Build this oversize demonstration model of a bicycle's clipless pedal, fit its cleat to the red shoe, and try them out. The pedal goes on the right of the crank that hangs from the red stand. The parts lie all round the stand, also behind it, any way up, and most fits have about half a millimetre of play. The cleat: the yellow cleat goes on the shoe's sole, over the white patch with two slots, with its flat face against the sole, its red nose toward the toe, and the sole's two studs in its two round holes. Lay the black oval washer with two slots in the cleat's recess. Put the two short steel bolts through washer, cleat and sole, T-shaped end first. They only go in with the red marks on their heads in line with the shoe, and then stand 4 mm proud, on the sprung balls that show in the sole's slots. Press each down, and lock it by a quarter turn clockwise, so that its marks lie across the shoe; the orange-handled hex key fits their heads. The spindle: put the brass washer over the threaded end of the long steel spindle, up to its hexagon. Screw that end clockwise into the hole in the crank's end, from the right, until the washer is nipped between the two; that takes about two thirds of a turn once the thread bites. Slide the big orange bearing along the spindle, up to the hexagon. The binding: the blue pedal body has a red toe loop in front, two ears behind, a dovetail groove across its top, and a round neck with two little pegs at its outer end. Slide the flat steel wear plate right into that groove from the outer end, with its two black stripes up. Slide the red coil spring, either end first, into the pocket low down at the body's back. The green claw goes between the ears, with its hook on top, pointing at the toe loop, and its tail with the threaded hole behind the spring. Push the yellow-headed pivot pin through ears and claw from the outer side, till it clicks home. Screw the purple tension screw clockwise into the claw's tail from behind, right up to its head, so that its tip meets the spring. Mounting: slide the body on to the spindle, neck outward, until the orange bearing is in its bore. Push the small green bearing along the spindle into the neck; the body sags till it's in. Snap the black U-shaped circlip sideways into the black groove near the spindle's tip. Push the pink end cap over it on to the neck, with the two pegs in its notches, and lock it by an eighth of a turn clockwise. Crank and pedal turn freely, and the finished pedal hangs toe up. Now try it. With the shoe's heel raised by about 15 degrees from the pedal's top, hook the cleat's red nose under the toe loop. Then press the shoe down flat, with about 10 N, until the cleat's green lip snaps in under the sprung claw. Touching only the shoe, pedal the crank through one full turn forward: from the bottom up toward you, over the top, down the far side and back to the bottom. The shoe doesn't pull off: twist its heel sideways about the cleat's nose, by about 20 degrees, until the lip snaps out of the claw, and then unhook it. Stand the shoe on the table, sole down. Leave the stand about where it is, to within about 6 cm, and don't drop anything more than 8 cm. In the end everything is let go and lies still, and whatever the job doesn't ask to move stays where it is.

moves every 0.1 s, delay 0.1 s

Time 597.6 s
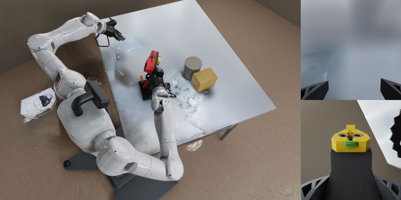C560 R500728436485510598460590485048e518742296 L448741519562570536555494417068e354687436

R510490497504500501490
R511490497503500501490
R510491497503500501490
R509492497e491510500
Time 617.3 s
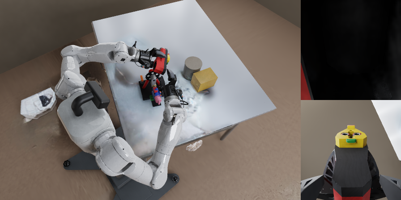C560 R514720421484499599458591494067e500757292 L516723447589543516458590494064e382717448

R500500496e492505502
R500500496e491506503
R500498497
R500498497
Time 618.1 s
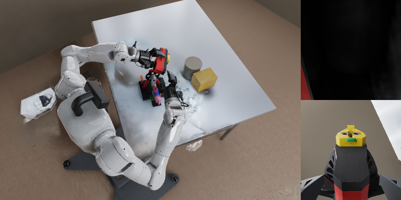C560 R515720419484499599458591494067e497759291 L516723447589543516458590494064e382717448

R500498497
R500498498
hold
hold
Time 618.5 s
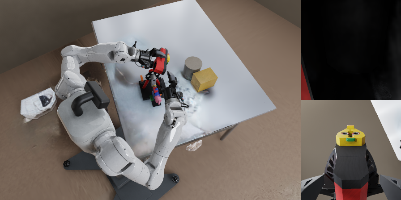C560 R515720418484499599458591494067e496760292 L516723447589543516458590494064e382717448

hold
R500501495
R501503490
R501508489
R501511491
R500512492e489504494
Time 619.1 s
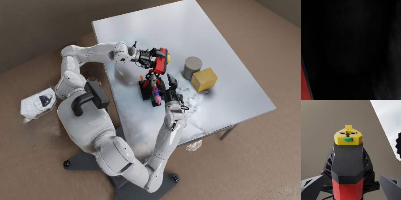C560 R515722414484499599458591494067e494760289 L516723447589543516458590494064e382717448

R500512492e488505495
R500512492
R500508494
R500509496500499500500
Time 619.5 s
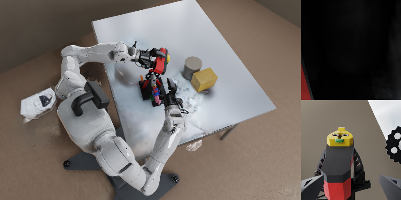C560 R515727411483499599458590494067e490761286 L516723447589543516458590494064e382717448

R500511496
R501515496
R500515496e490503498
R500515496e491503498
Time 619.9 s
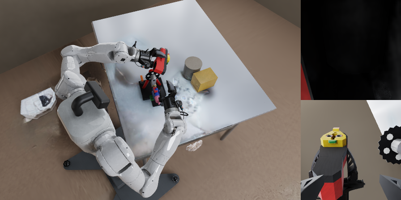C560 R514731410482499598458591494067e488762284 L516723447589543516458590494064e382717448

R500515496500499501500
R500515496
R500513497
R500512497500500497465
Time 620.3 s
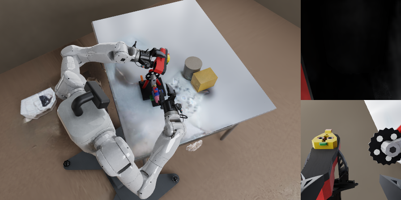C560 R514737408481498598458591493067e485762282 L516723447589543516458590494064e382717448

R500514496500500495465
R500515496500500495478
R500515496501500495495
R500515496501500494500
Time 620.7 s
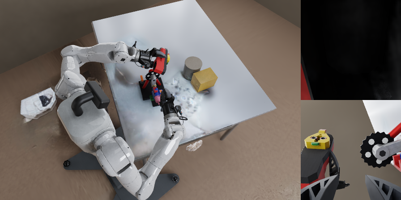C560 R513742407480499598465593494033e483762280 L516723447589543516458590494064e382717448

R500512497500500496500
R500506499501500493500
R501503500503500488500
R501502499503500487500
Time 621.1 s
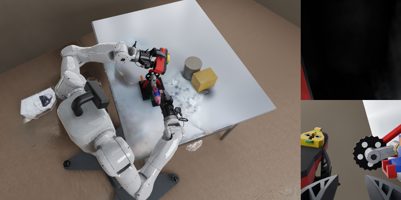C560 R513746406480499598476597496033e482763279 L516723447589543516458590494064e382717448

R501503499502500487500e504497495
R500503499503500487500e506496493
R499504499503500486500
R499503500505500471500
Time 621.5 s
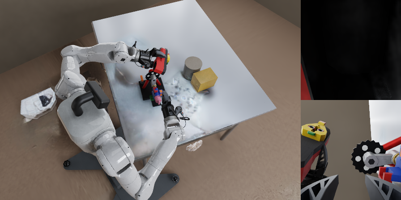C560 R513747405480499598496600500033e483762278 L516723447589543516458590494064e382717448

R500501500508500457500e512493491
R500498500510500452500e522486483
R498500499509499449500
R496500500509499450500
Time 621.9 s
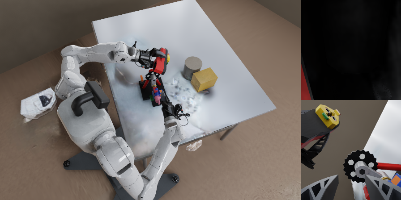C560 R514747405481499598554584511033e487759275 L516723447589543516458590494064e382717448

R497500500509499451500
R497505499506499466500
R497509497503499481500
R498510497503499485500e507492492
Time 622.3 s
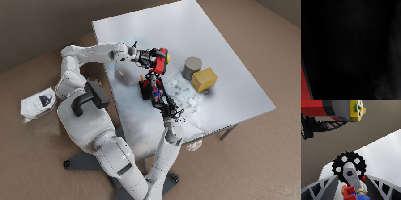C560 R513748405480499598591537519033e493754270 L516723447589543516458590494064e382717448

R498511497503499484500e507492493
R498514497501499490500
R498515496500499497500
R499516496500500498500
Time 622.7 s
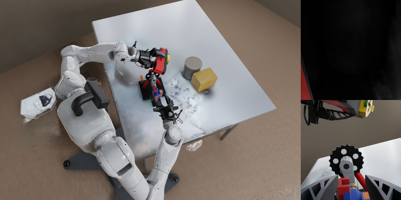C560 R513752404479499598596521521033e495752268 L516723447589543516458590494064e382717448

R499516496
R498516496500499499500
R498516496500499498500
R499515496
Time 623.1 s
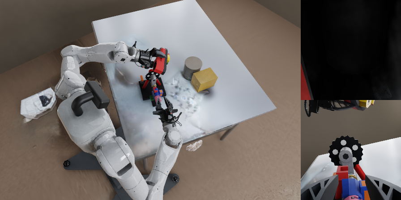C560 R512758402479499598596518521033e494752267 L516723447589543516458590494064e382717448

R498514496
R498514496
R498513497499499500500
R498512497e502498499
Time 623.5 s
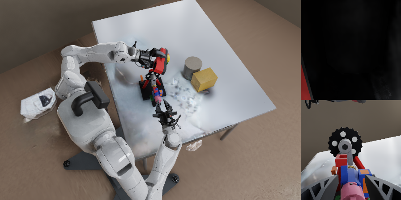C560 R512764401479500598596517521033e493752266 L516723447589543516458590494064e382717448

R499510498
R500509498
R500507498
R499507498
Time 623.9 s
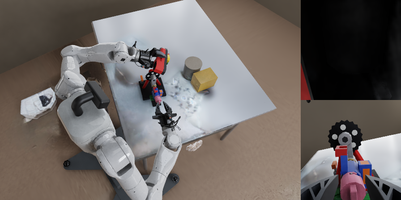C560 R512767400478500598596517521033e493752266 L516723447589543516458590494064e382717448

R498508498500499500500
R498507498
R499506499
R499505499
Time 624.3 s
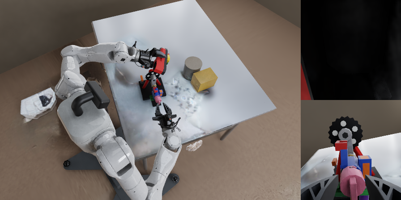C560 R512770399478500597596517522033e492752266 L516723447589543516458590494064e382717448

R498505499
R498505499
R498505499
R499504499
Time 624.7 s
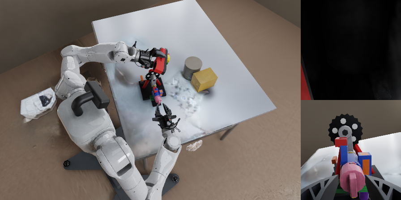C560 R511772399478500597596517522033e492753266 L516723447589543516458590494064e382717448

R499504499
R499504499
R498504499
R498504499
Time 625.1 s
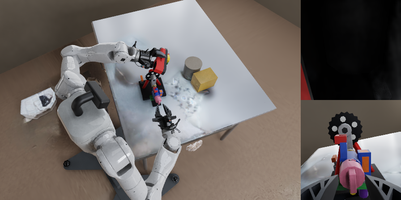C560 R511773398478500597596517522033e492753266 L516723447589543516458590494064e382717448

R498504499
R499504499500499500500
R499504499
R499504500
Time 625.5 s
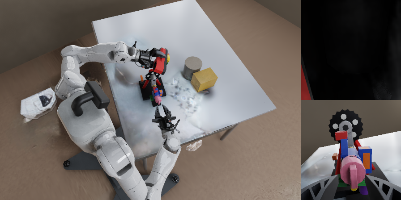C560 R511774398477500597596517523033e492753266 L516723447589543516458590494064e382717448

hold
hold
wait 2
L495500502501499500490
L489501504502499501490
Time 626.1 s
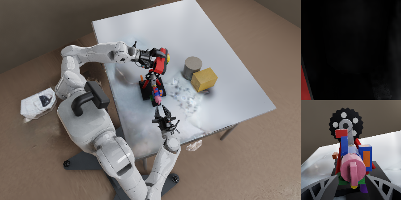C560 R511775398477500597596517523033e492753267 L516723447589543517458590495064e382717448

L487501505502499502490
L487501506503499502490
L487500506503499502490
L486501505503499502490
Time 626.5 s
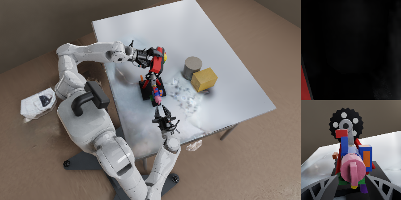C560 R511775398477500597596517523033e492753267 L511723449588544519455589497064e377713448

L486500505503499501490
L486501506503499502490
L485501506503498502490
L486501506503498502490
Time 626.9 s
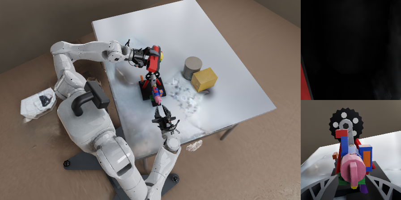C560 R511775398477500597596517523033e492753267 L506723451586545522454589499064e372709447

L491501504
L491500504502500501490
L488500504503500502490
L485501506504499503490
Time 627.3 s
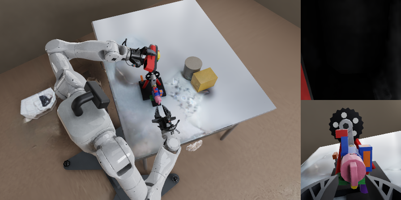C560 R511775398477500597596517523033e492753267 L501723453585546525452588502064e366703445

L486500505504499503490
L486500506504499503490
L486500505504499502490
L485500506504499502490
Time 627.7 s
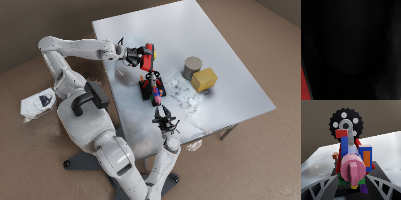C560 R511775398477500597596517523033e492753267 L496723455583548528449586506064e361695443

L488502505503499503490
L488502505503500503490
L487500503504501504490
L484500505505500505490
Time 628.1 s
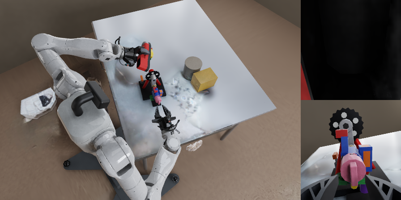C560 R511775398477500597596517523033e492753267 L491724456581549530446583510064e357687439

L485498505505500504490
L485499506505500504490
L485499505505500504490
L491499503503500502490
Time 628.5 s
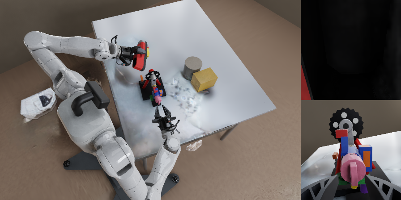C560 R511775398477500597596517523033e492753267 L485723458579552533441579516064e354680434

L490499502505501504490
L487499500508503507490
L486498500509503508490
L489498497510505510490e499483491
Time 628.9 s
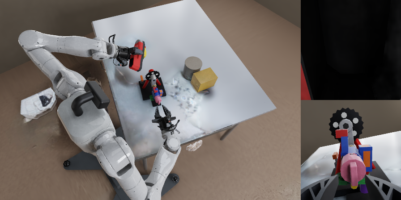C560 R511775398477500597596517523033e492753267 L480724458575555535435572524064e352675431

L492498493511507512490e502485495
L493500492510508513490
L493501491509510513490
L494500493508511513490
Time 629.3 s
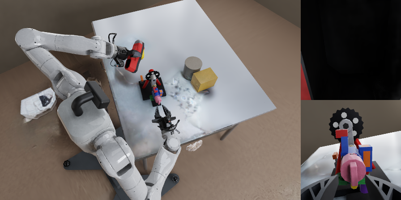C560 R511775398477500597596517523033e492753267 L476723455569563535428555542064e352670429

L494499494507510513490
L495499494506510513490
L495500493505512513490
L495500494504512513490
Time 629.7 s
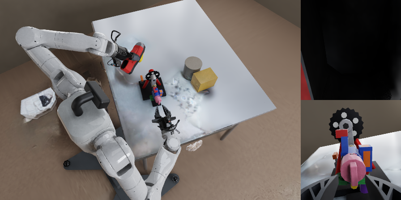C560 R511775398477500597596517523033e492753267 L474723451561573531428536559064e354668430

L495501495503511514490
L499503492502511513490
L503506490501511513490
L503506494500507509490
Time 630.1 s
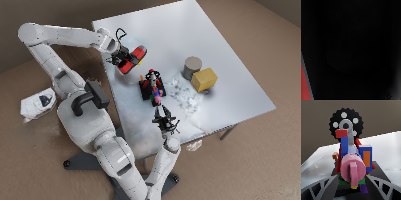C560 R511775398477500597596517523033e492753267 L473724447551583523434520573064e360663431

L504507495500505507490
L506507492500506507490
L507507491500506507490
L506507492500505507490
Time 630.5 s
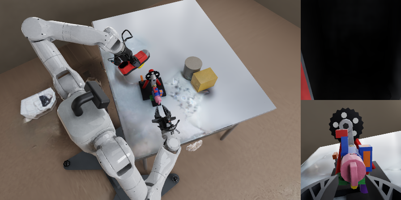C560 R511775398477500597596517523033e492753267 L475726443544588519440513579064e368655432

L507507492500506508490
L508508491500506508490
L508508491500505507490
L507508491500505507490
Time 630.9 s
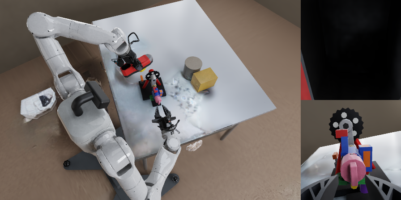C560 R511775398477500597596517523033e492753267 L478728439537592515446508584064e377649431

L505506495500504505490
L506506495499504505490
L508506493499504505490
L509507492500504505490
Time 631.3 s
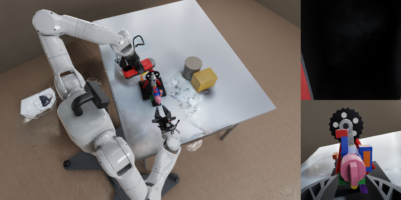C560 R511775398477500597596517523033e492753267 L481731436531595511452505588064e385645431

L508508492500504506490
L508508492499504506490
L506506495499503504490
L506506495499503504490
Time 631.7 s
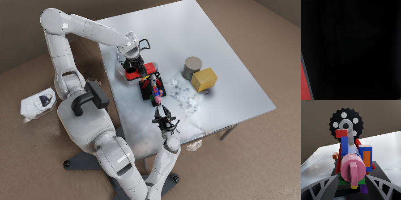C560 R511775398477500597596517523033e492753267 L484733432524597508457503590064e394642430

L508507493499503505490
L509508492499504505490
L508509493499504505490
L508508493500504505490e523496494
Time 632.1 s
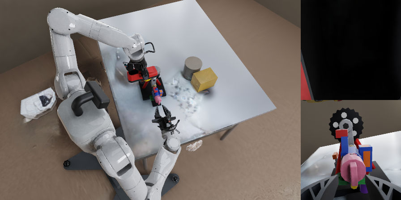C560 R511775398477500597596517523033e492753267 L487736429518598505462502593064e402641429

L508508493500503505490e522497493
L506505496500502503490
L505505497499502502490
L505505496499502503490
